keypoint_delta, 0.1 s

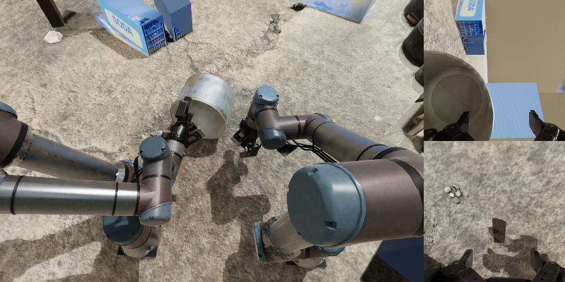R 143 865 508, -11 99 -2, 22 1 -98, 87. L -76 677 571, 24 -2 97, 0 -100 -2, 88. Camera 944, 1 85 53, 100 -1 0

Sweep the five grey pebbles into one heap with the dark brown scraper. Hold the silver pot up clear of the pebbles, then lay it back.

done
